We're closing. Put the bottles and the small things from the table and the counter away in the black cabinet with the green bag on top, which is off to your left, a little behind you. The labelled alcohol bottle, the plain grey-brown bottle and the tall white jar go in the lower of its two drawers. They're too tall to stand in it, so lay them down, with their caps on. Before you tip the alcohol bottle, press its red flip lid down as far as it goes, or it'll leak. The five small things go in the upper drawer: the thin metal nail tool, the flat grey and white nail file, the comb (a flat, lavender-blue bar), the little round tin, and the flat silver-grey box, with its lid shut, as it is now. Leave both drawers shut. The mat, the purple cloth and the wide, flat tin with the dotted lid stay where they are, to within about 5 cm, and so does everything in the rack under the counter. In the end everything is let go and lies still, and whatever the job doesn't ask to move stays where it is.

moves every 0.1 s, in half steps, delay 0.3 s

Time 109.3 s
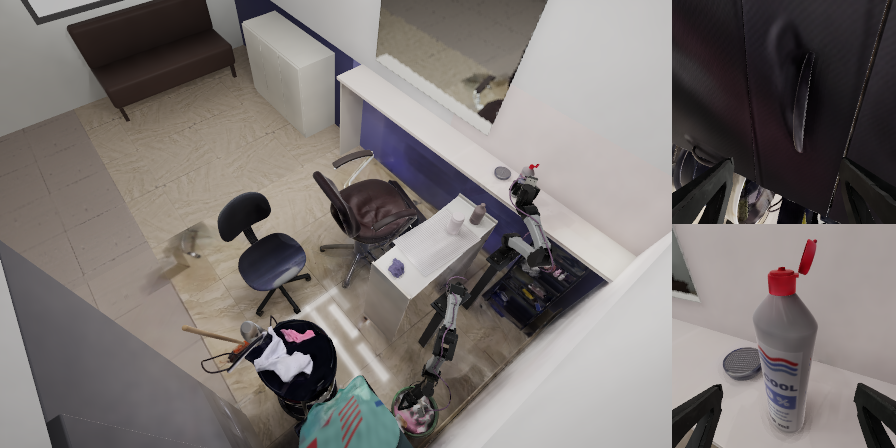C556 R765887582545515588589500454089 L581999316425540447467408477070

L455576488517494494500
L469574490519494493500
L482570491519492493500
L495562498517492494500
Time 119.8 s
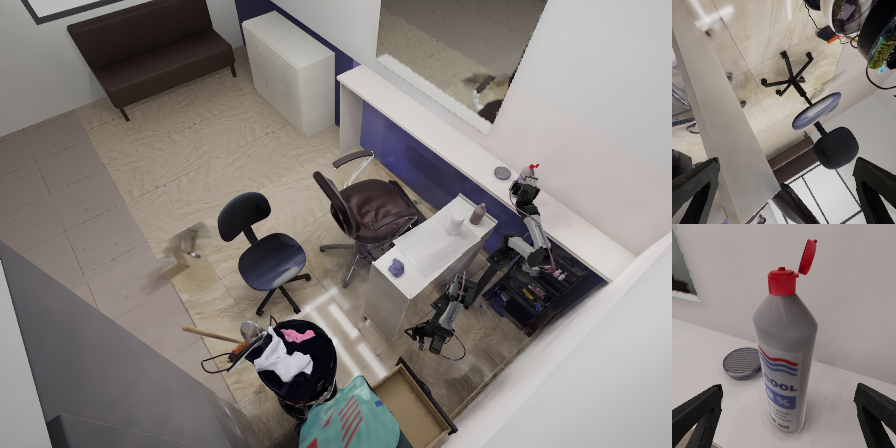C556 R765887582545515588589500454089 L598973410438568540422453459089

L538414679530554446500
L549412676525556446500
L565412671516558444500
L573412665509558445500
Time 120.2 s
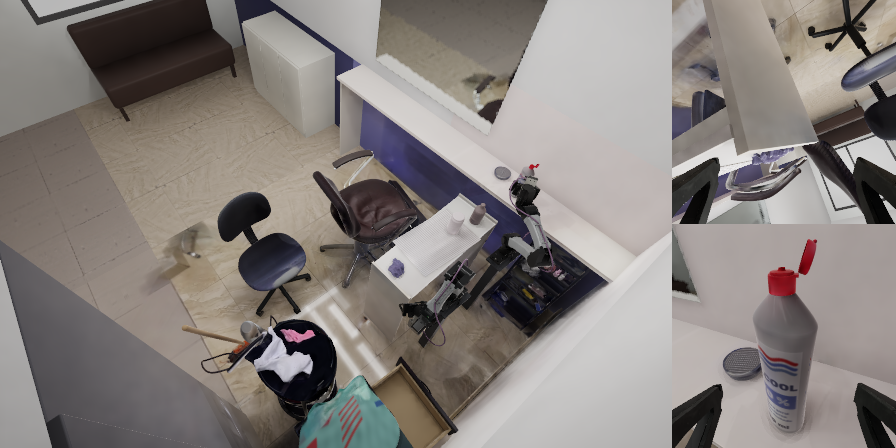C556 R765887582545515588589500454089 L595959442471567568405471487089

L584416659503558445500
L590418654498560448500
L597424649493558452500
L599428646491558458500
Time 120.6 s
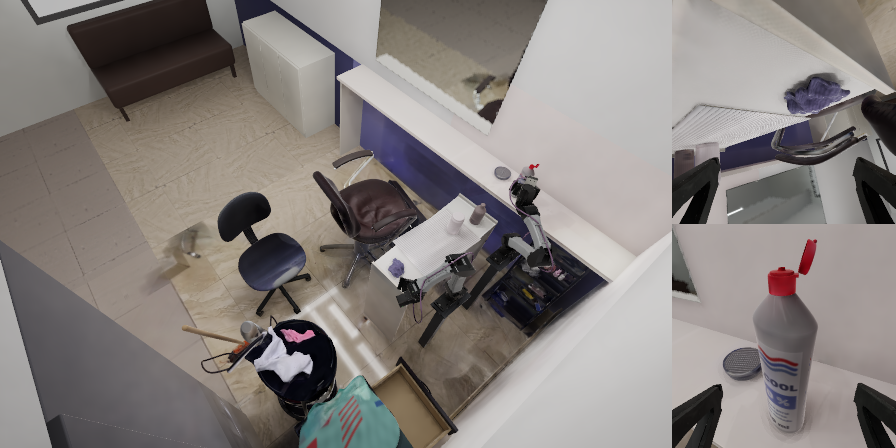C556 R765887582545515588589500454089 L600948467504566575403484519089

L605440643490554460500
L604450641489552463500
L606468640488546466500
L604478641488544470500
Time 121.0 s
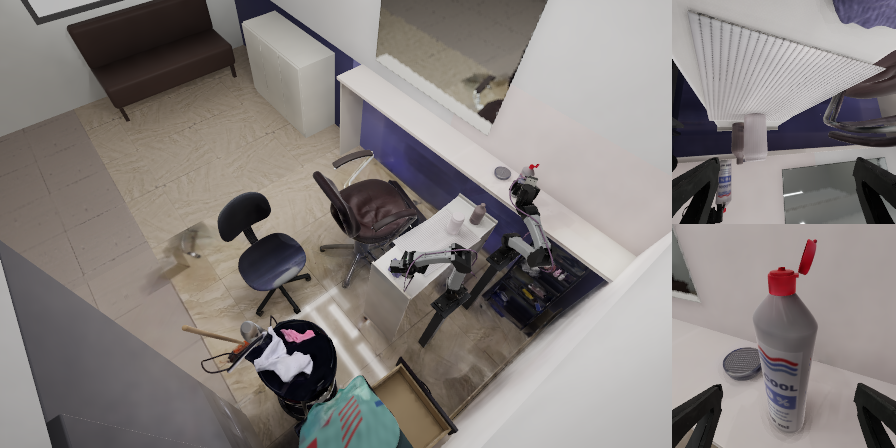C556 R765887582545515588589500454089 L613937493540565565418494556089

L607492638492540473500
L605504639495538476500
L608518635499534478500
L610528634501532479500
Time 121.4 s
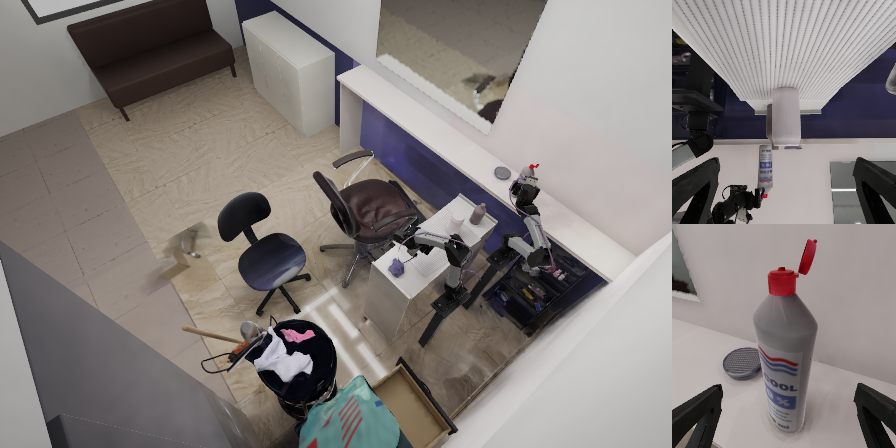C556 R765887582545515588589500454089 L629932518564561547441500581089

L614536625504530480500
L616542620505528482500
L594538591503520483500
L571530566499512485500
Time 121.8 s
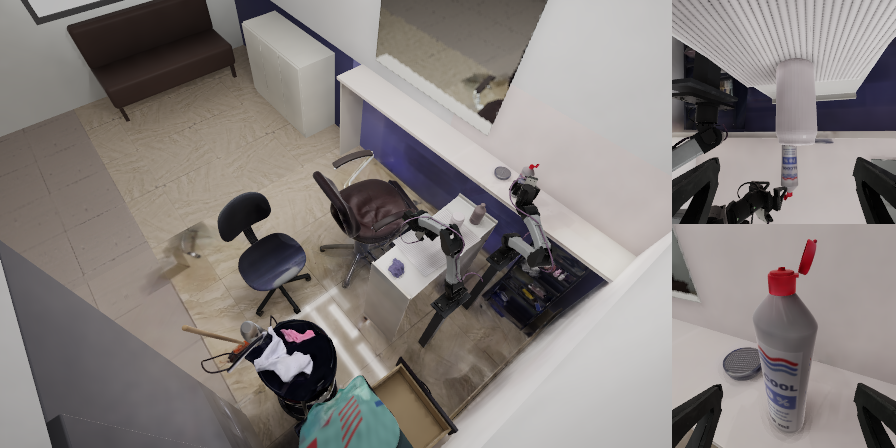C556 R765887582545515588589500454089 L647934540577556531463499593089

L539516535497504488500
L513510518494498492500
L506508508490498494500
L506508504490498494500
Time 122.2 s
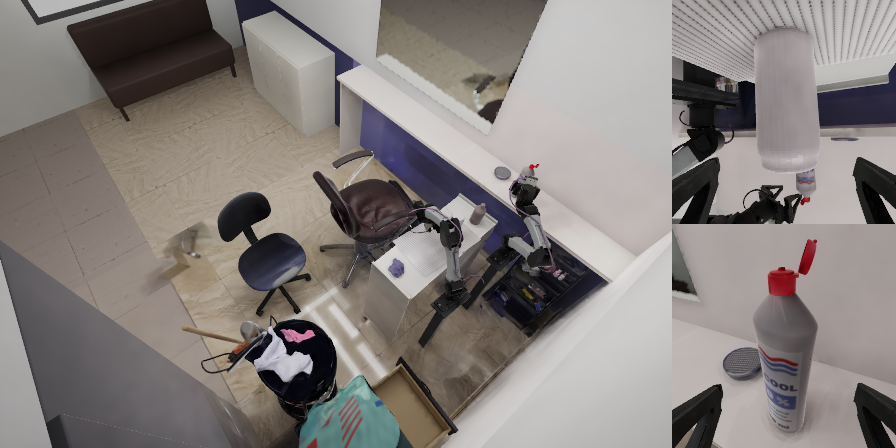C556 R765887582545515588589500454089 L663940554584550523477495597089

L507508501488498493500
L508512498488498493500
L506510499489498494500
L505506497491498495500
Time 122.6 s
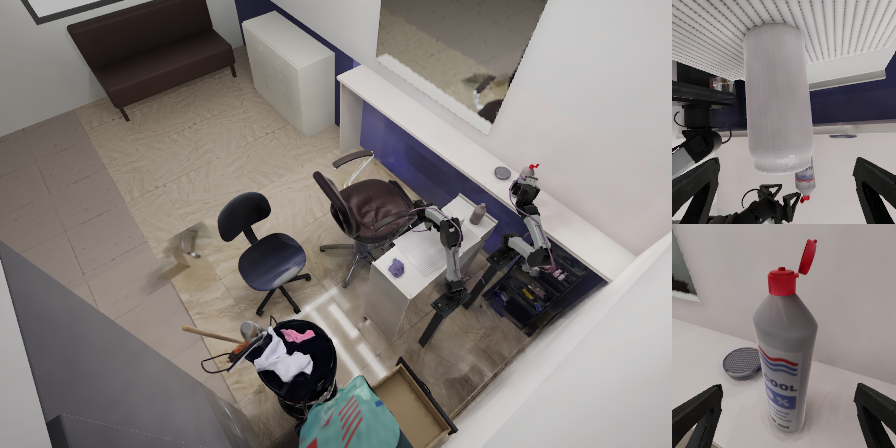C556 R765887582545515588589500454089 L663939556584549524476493597089

L503500496494500496500
hold
hold
L501502497
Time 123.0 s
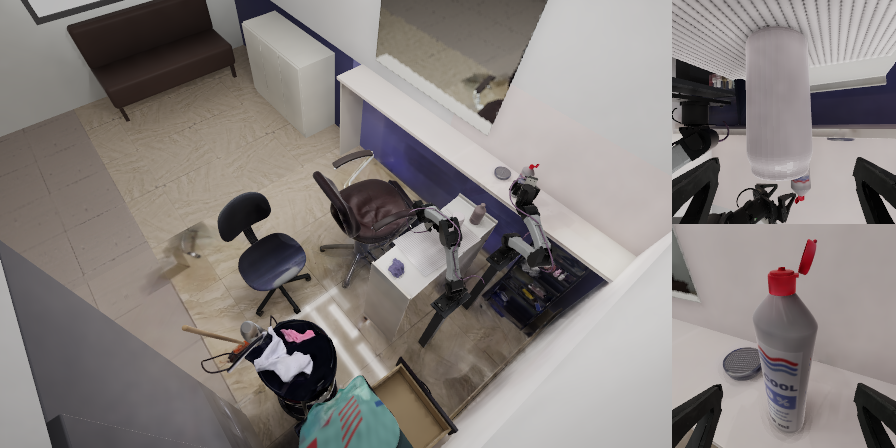C556 R765887582545515588589500454089 L663941556585548523475498597089

hold
hold
hold
hold
